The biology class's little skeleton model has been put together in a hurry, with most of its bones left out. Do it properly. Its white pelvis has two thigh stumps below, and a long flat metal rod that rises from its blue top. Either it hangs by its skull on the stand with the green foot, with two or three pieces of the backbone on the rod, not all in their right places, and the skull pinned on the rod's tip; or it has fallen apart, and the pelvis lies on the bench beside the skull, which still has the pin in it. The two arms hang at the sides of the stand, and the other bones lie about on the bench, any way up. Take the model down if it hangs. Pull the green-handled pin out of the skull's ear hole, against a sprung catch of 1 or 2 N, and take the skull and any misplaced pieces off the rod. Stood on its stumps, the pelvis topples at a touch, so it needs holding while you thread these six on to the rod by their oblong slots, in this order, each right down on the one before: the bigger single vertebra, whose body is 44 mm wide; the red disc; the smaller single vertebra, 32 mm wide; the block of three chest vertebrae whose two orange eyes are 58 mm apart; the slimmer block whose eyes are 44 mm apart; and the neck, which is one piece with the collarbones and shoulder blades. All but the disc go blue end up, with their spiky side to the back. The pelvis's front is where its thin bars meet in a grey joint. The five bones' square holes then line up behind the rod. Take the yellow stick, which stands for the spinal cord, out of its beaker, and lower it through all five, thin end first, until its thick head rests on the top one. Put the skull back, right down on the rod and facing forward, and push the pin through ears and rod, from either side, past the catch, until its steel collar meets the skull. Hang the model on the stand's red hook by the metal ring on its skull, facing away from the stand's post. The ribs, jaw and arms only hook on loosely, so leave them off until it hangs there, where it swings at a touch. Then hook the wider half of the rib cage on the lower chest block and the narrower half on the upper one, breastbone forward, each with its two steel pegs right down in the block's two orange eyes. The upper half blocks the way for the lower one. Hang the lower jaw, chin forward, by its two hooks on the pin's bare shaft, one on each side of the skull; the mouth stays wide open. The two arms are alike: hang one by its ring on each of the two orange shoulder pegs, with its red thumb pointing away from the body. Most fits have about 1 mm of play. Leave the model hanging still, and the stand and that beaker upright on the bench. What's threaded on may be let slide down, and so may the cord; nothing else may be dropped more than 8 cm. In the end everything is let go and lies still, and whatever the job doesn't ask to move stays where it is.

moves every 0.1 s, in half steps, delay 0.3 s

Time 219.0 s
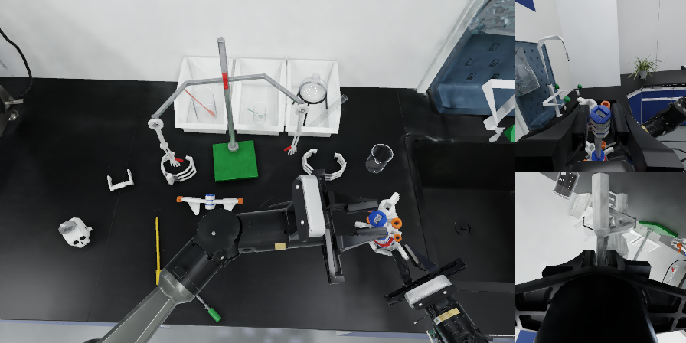C563 R576676297469521593417541463008 L546616292600494507508512401023

L494492499
L492492498
L492490498
L492490498
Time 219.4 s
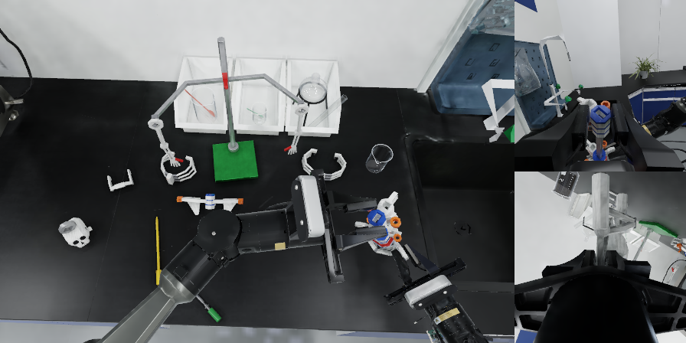C563 R576676297469521593417541463008 L546617293599494508509512401023

L495490497
L495492497
L496496498
hold
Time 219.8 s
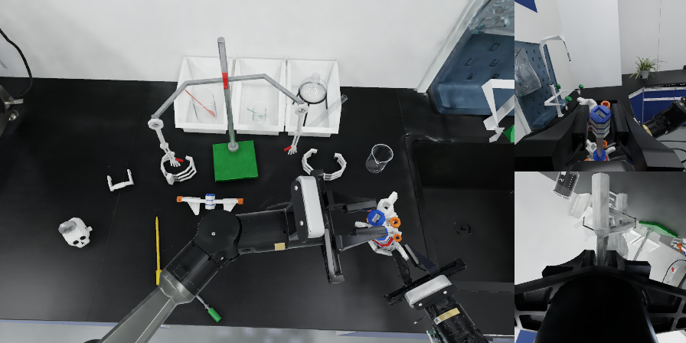C563 R576676297469521593417541463008 L546617293599493508509513401023

hold
hold
hold
L496496503
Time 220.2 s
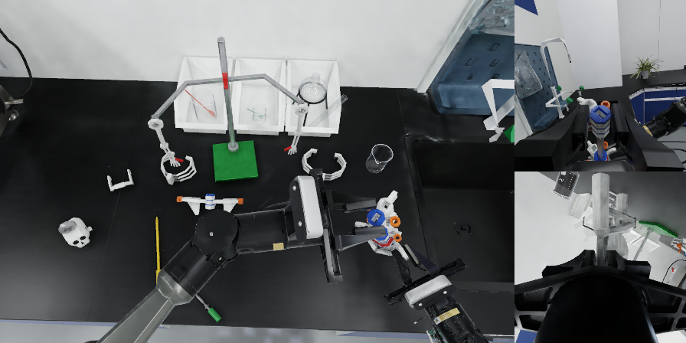C563 R576676297469521593417541463008 L545616293599493509509514401023

L491490504
L495494502
L501498498
L505500494
L505504494
L505504496
L504502497
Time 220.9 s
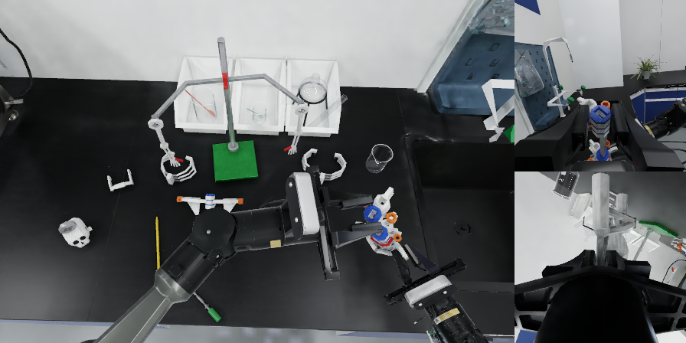C563 R576676297469521593417541463008 L544616294599493509510513401023

L504502497
L504502497
L504502497
L504502497
L504502497
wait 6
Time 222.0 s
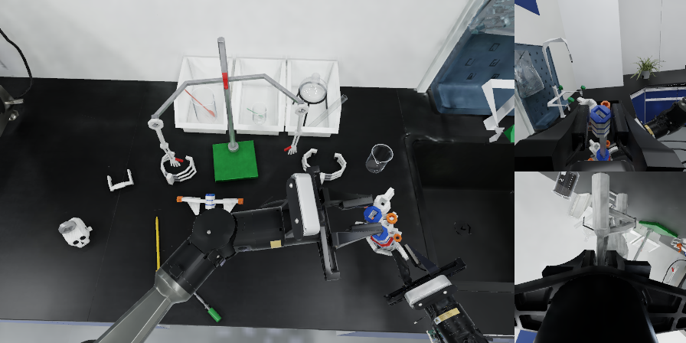C563 R576676297469521593417541463008 L544616294599493509510514401023

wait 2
L501502498500502500490
L503504499
L503508499
L504510502
L504512500
L506514501
L506518501
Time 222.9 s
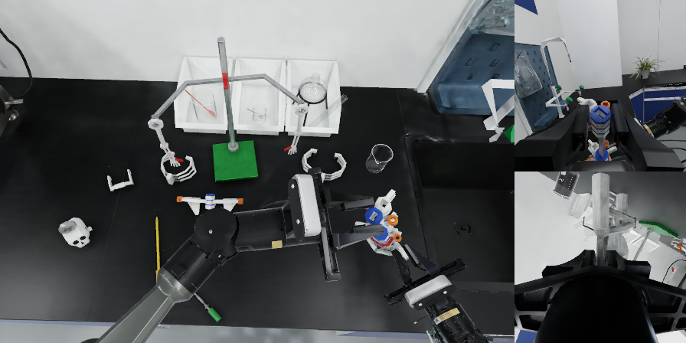C563 R576676297469521593417541463008 L545616293599493508509514401023

L505520503
L504522505
L504518505
L503516504
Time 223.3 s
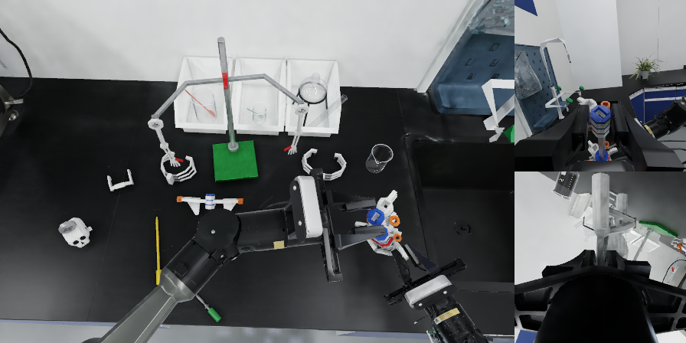C563 R576676297469521593417541463008 L546617293599492508509514401023

L503516504
L503516504
L501516503
L501516503
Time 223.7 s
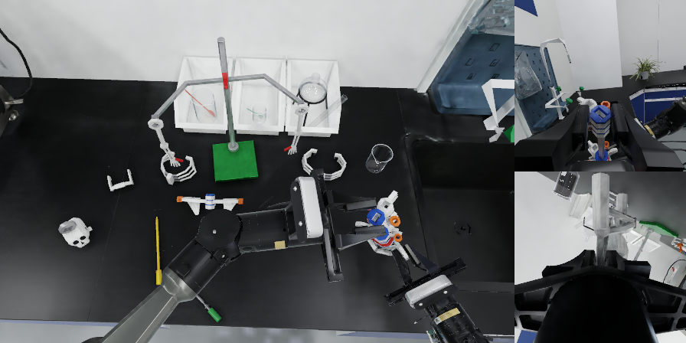C563 R576677297469521593417541463008 L546618293599492508509514401023

L501514503
L502508501
hold
L498496499
L498496499
L498496499
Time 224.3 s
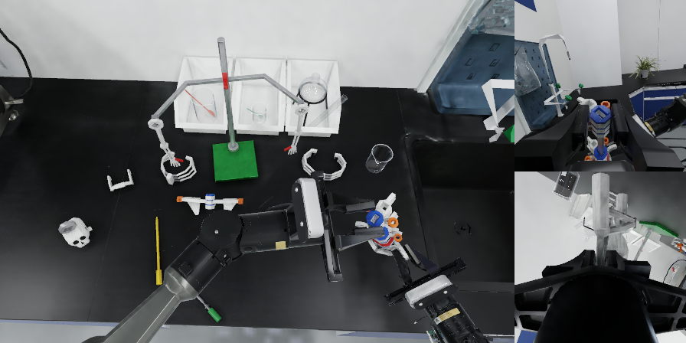C563 R576677297469521593417541463008 L546620294599493508509513401023

L498496499
L498496499
L498496499
L498496499
L498496499
L498496499
L502500501501502498490
L505506503
L505508503
L507512504
L507516504
L507514504
L505514503
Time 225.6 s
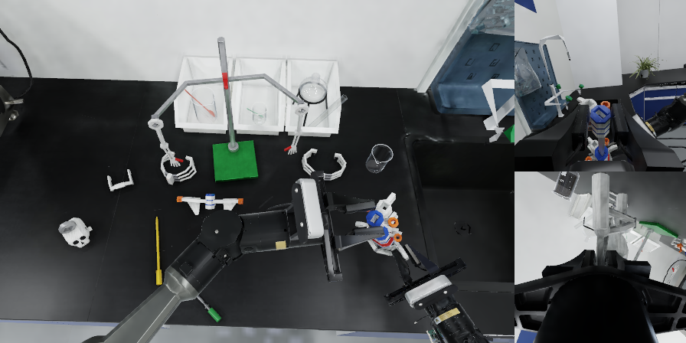C563 R576677297469521593417541463008 L546620294599493508509514401023

L505512503
L505512503
L505512503
L504510505
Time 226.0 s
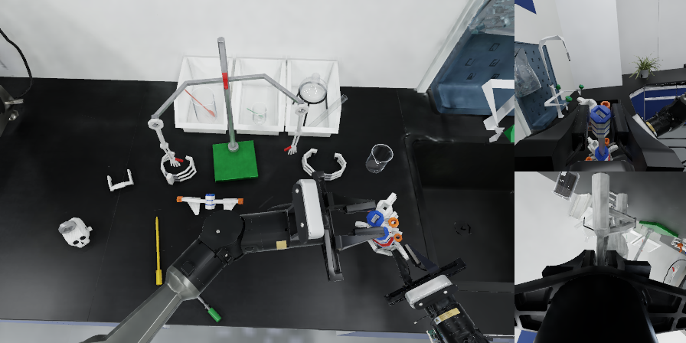C563 R576677297469521593417541463008 L547621294599492507509515401023

L504508502
hold
hold
hold
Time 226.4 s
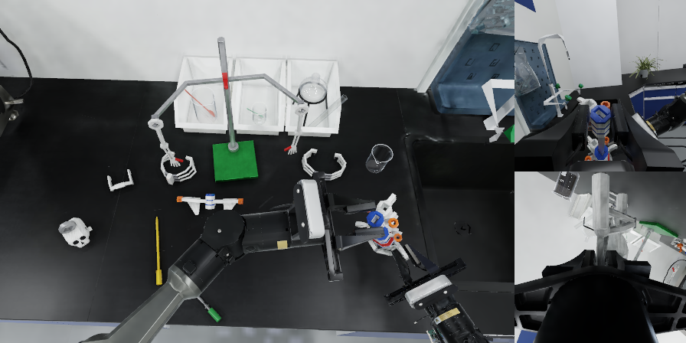C563 R576677297469521593417541463008 L547622294599493507508514401023

hold
L500498500501500498525
L498498499501500498525
L498498499501500498519
hold
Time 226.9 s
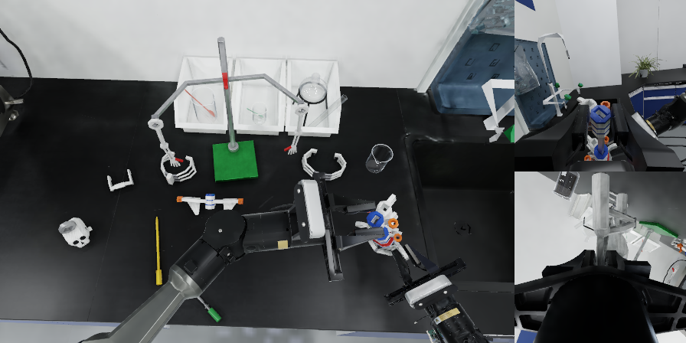C563 R576677297469521593417541463008 L547623294599493507508513401025

hold
hold
hold
hold
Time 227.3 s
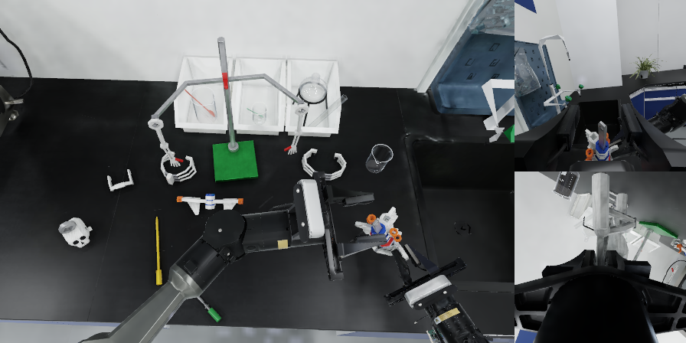C563 R576677297469521593417542463008 L547622294599492507508514401046

hold
hold
hold
L470502500
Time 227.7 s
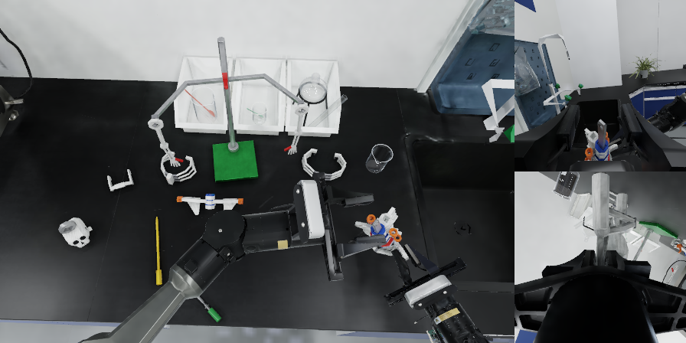C563 R576677297469521593417542463008 L547623294599492507508514401046

L441506501
L446500499
L438500510500492500500
L432508514497488501500
L437512512496488500500
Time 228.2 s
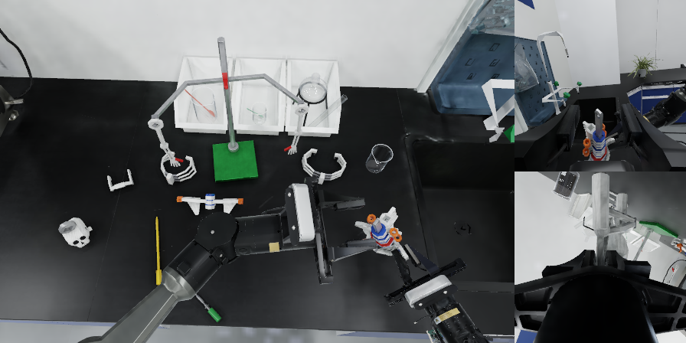C563 R576677297469521593417541463008 L543625294600493507507513401046

R475496516499496506492 L438522524493482501500
R448494534500494513492 L439532531487476502500
R445496541499494515492 L447534531487474502500
R444502543495496518492 L450540535486472504500
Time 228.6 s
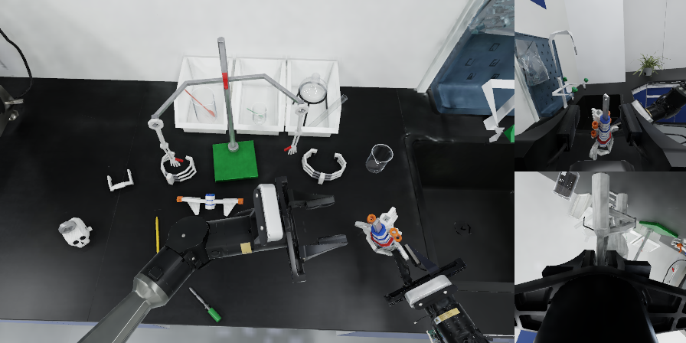C563 R576676297468521593417541462008 L532626296599494513514511402046

R442506542492496519492 L452546536486472506500
R441506539492496519492 L453546534487472507500
R434506535492494519492 L452552531486472509500
R430506533491494518492 L453554529485474510500
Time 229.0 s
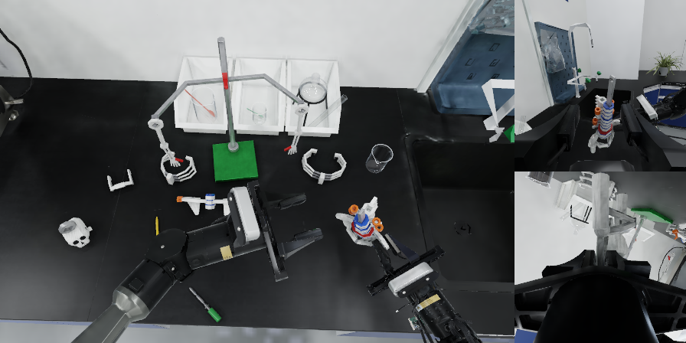C563 R565675303461518590416534457008 L523632300596497528528504404046

R431506532492494516492 L456554524485476510500
R430508526492494516492 L457556522485478510500
R425508522492494516492 L456560520485478512500
R427506518493494514492 L458558519485480512500
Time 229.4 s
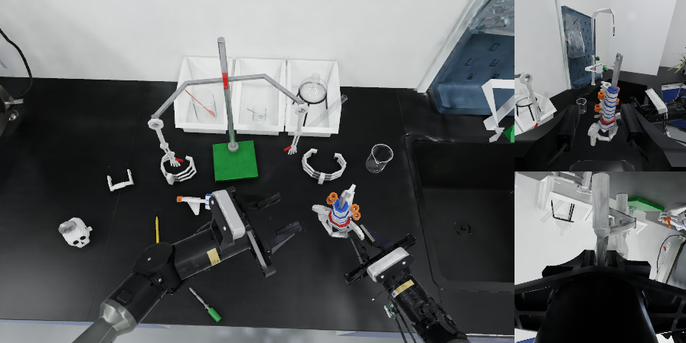C563 R553677308455518588415523452008 L514639305590505544544498410046

R425508515493494512492 L458560519485480512500
R421510513493494512492 L458562519484478514500
R429508510493494512492 L465558515486482513500
R431512507493494510492 L461560518483480516500
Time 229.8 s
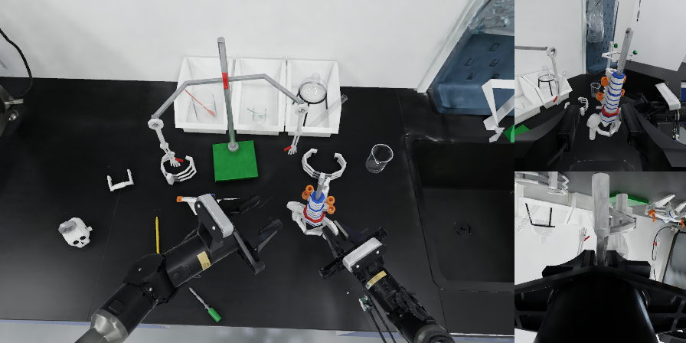C563 R539679311450518584416512447008 L506648308581515556558492419046

R431516502493494510492 L456564520482478518500
R447510502496494507492 L467552515486484513500
R468512501 L468554517484482514500
R483510502 L464558522482478518500
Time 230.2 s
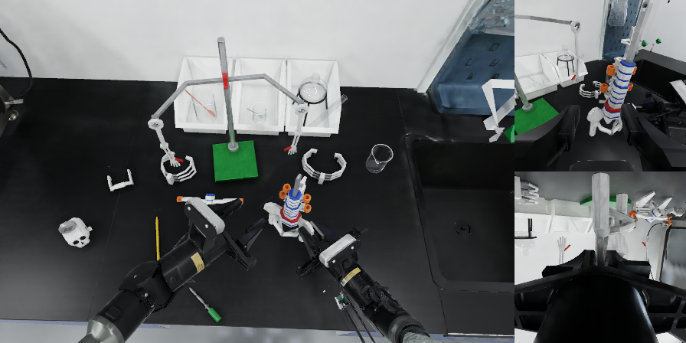C563 R527684312445520581417502444008 L498658311570527566570488430046

R489506503506498501492 L458562528478474520500
R492502503510498498492 L455564533477472522500
R493498501508496497492 L459562535477472522500
R494502499507496495492 L463560537478472525500
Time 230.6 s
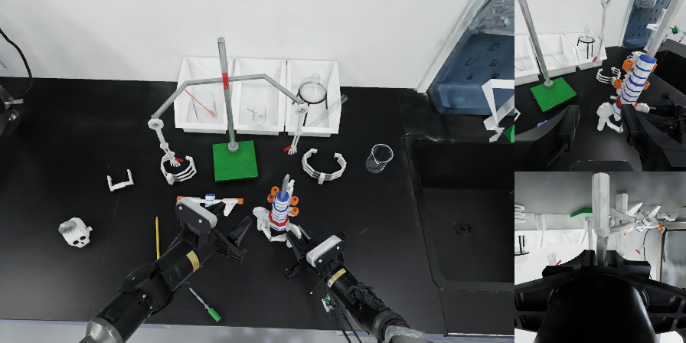C563 R522690312444523580418496444008 L490666314557540572582486444046

R495502497505496494492 L464558533475474525500
R495502497504496493492 L465558531474476527500
R495502497504496493492 L470558527473478526500
R496502495504496493492 L471558525473478526500
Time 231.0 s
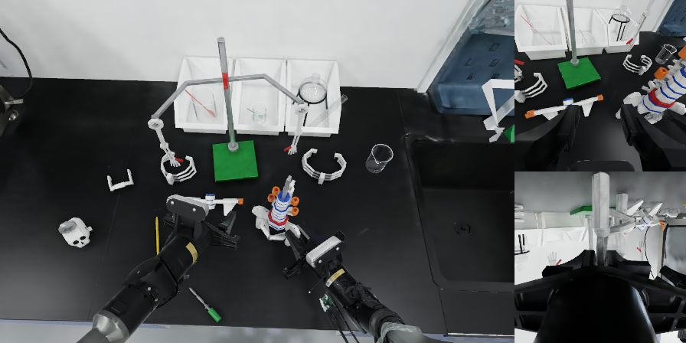C563 R522690313444519581417496444008 L480674319536555575593486466046

R496502495504496493492 L476556524475482525500
R496502495502496492492 L482550522481488524500
R497502496501496494492 L486544522486494522500
L489536521492498520500
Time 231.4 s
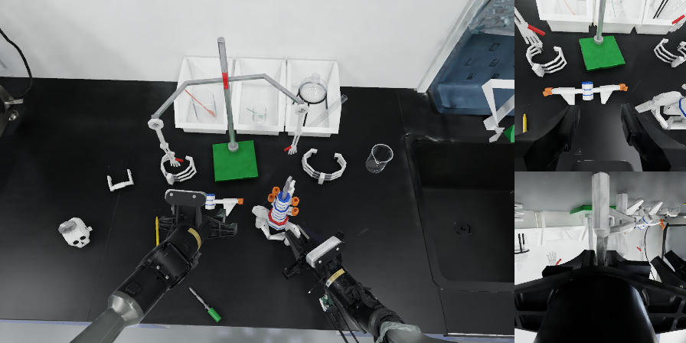C563 R521690313444519581417496444008 L474682321518572568598489486046

L491522518498502517500
L492518519501504516500
L493516521503506515500
L494518524503506515500
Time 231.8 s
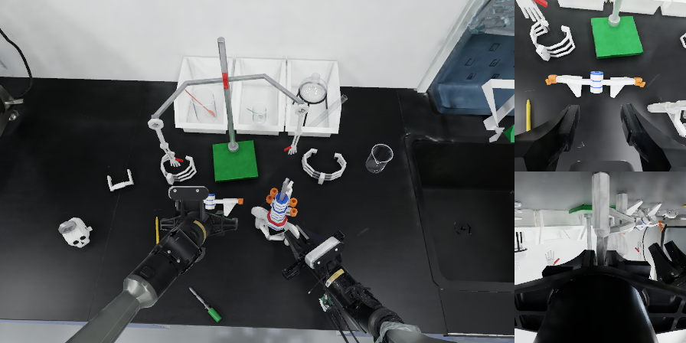C563 R521690312444519580418498443008 L473688322509579560600493495046

L491520525503506515500
L491520525503506515500
L490516524504506514500
L489512521506506514500
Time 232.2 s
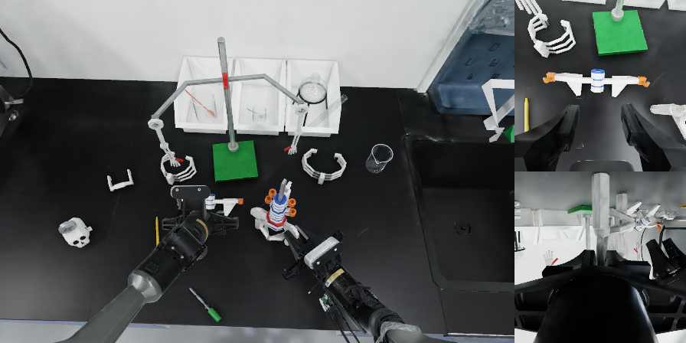C563 R521690312443519580419499442008 L473691323507581558600494497046

L490506519506506514500
L490504519507506513500
L488502519507506513500
L488502519507506513500
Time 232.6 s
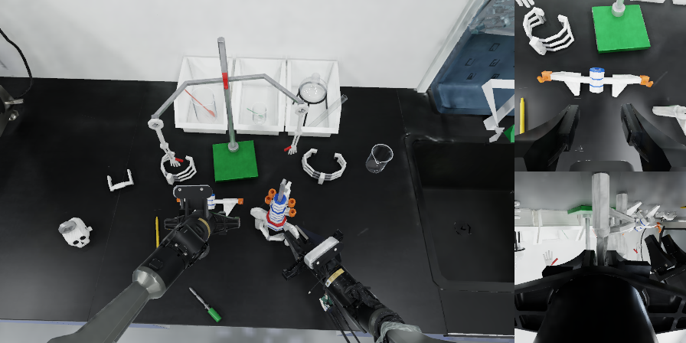C563 R521690312443520580419499442008 L473693324506582556600494497046

L491502518506508514500
L489500517507506513500
L491498513508506511500
L491496509505504507500
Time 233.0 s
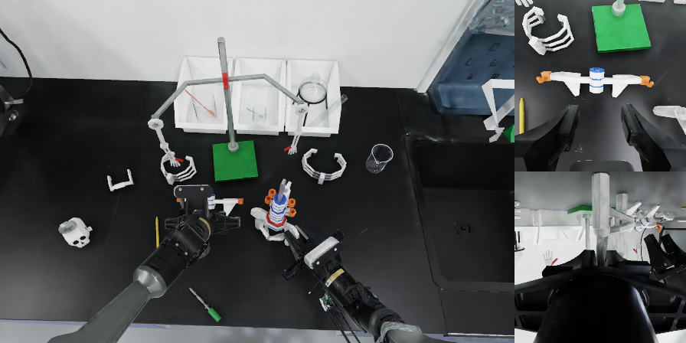C563 R521690312443520580419499442008 L473694324506583556600494497046

L495498504
hold
hold
hold
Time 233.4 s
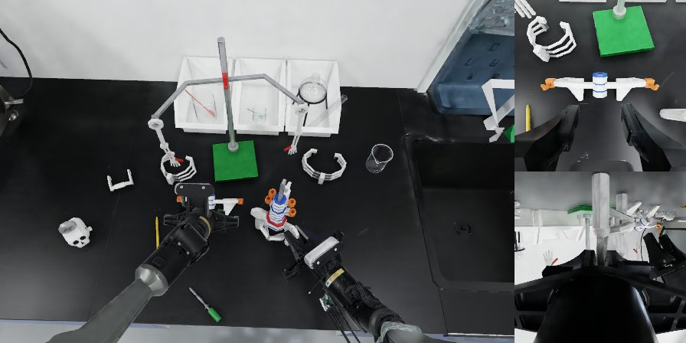C563 R521690312443520580419499442008 L472694326504581558600500495046

hold
hold
L502518510
L500530521
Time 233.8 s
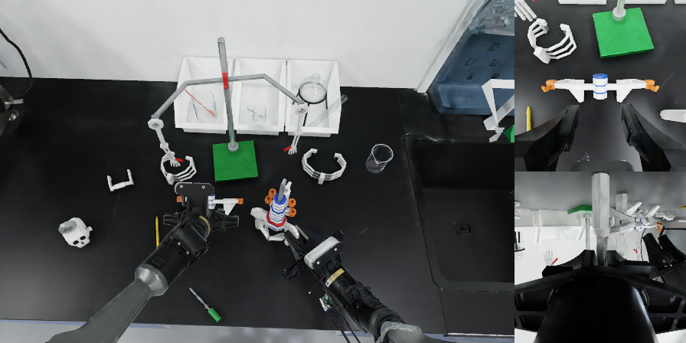C563 R521690312443520580419499442008 L472693326504581559600500494046

L500534525
L501522523
L502512522
L505506521
L504506518
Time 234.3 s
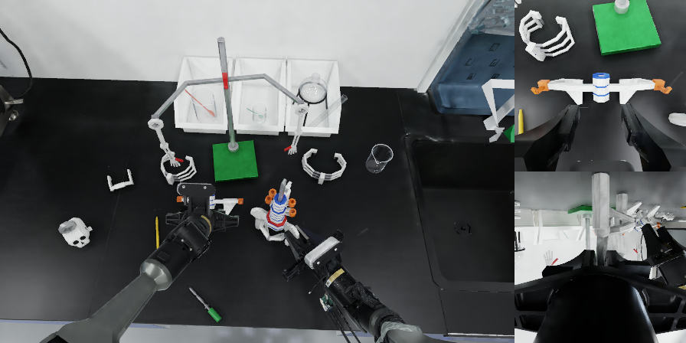C563 R521690312443520580419499442008 L472699328503582557600500494046

L503506515
L503504515
L502502517
L502502517
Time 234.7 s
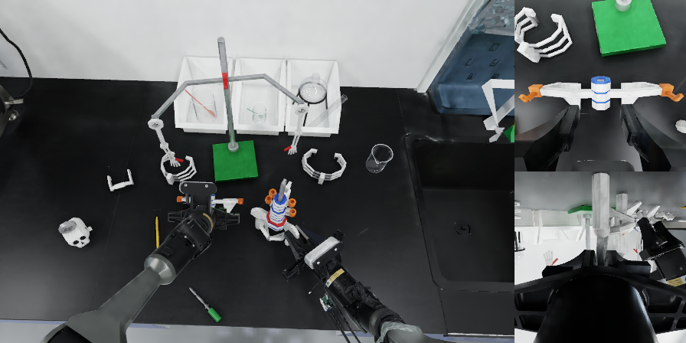C563 R521690312443520580419499442008 L472702330503582557600500494046

L502498513
L503494508
L502490505503500499460
L502488505503500499460
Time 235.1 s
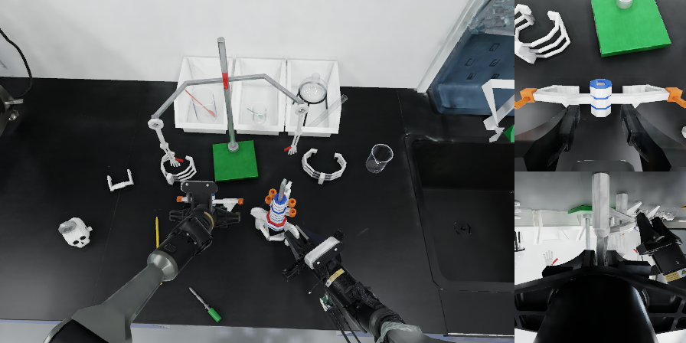C563 R521690312443520580419499442008 L472705332503582557600500494046

L502488505503500499470
L502488505503500499481
L502490505503500499481
L501492503503500499481
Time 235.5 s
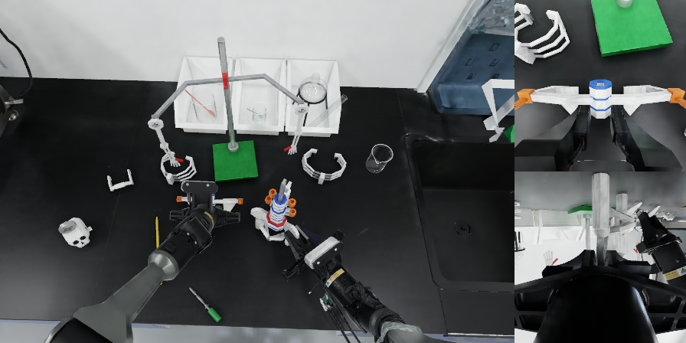C563 R521690312443520580419499442008 L472705332503582557600501494020

L502494501
L500496500
L500496500
hold
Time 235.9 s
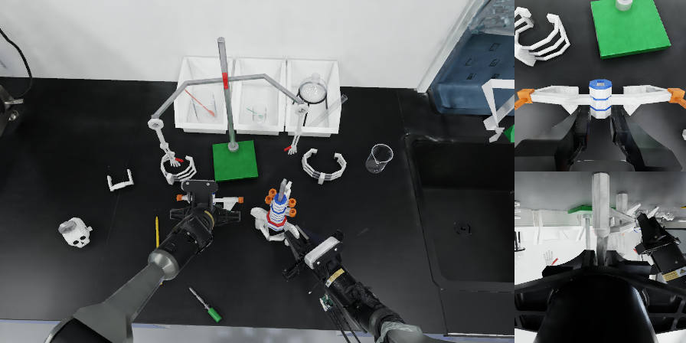C563 R521690312443520580419499442008 L472705333503581558600501494020

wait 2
L500476500
L500454500
L507426486501504498490
L515410467503510495490
L524400442506518489490
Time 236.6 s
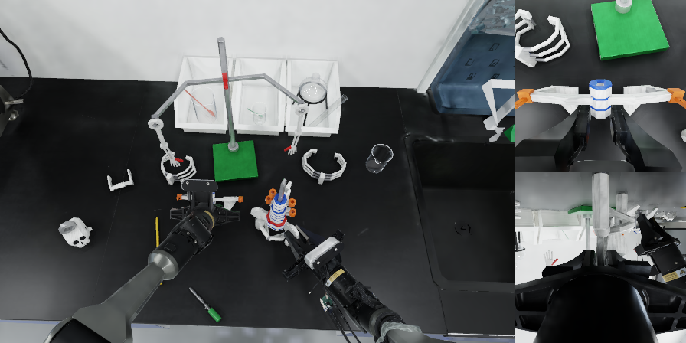C563 R521690312443520580419499442008 L472704333504581559600500494020

L533400425507526486490
L540408406507532486490
L545412402511536483490
L548414401515538481490
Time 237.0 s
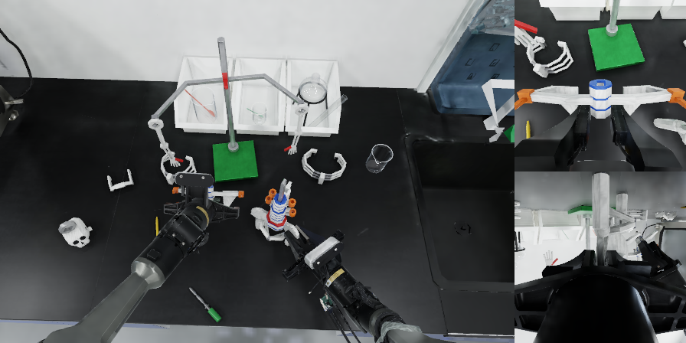C563 R521690312443520580419499442008 L474687329510578562599497488020

L548416401518538478490
L547418407524538476490
L546420413526536476490
L547418428531532476490
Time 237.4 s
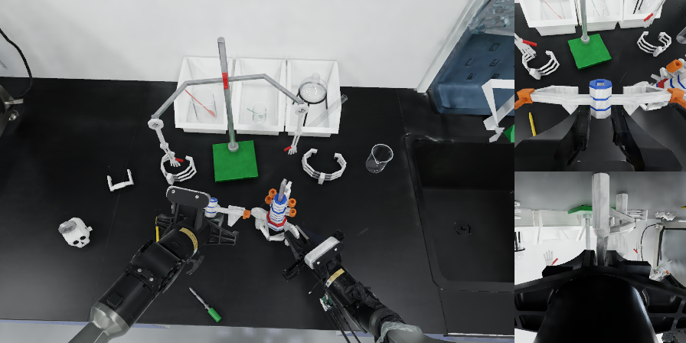C563 R521690312443520580419499442008 L477672315525573563596491472021

L548418439532528474490
L548414460536524474490
L551412477536520474490
L556404500539514473490
